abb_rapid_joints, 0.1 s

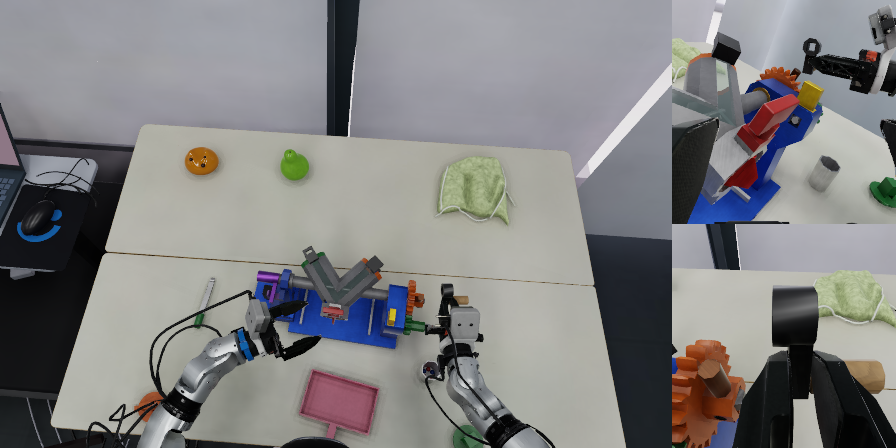R joints -53 -91 63 -24 93 -13 -28, 365 -219 197, 97 7 -24, 6 -100 -1, 10. L joints -31 56 -14 -14 -79 23 -30, 305 46 211, 42 -91 3, -85 -38 36, 81. Camera 39 -18 1109, 47 3 -88, 6 -100 0
T_ROB_R: MoveAbsJ [-53.2,-90.9,63.1,-23.9,93.5,-12.7,-27.9], vmax, fine, tool0;
T_ROB_R: g_MoveTo 10.5;
T_ROB_L: MoveAbsJ [-30.8,55.6,-14.0,-13.8,-79.1,23.2,-29.9], vmax, fine, tool0;
T_ROB_L: g_MoveTo 81.3;

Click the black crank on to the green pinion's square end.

T_ROB_R: MoveAbsJ [-44.9,-91.4,65.1,-30.3,88.9,-21.0,-38.4], vmax, fine, tool0;
T_ROB_R: g_MoveTo 0.0;
T_ROB_L: g_MoveTo 81.7;
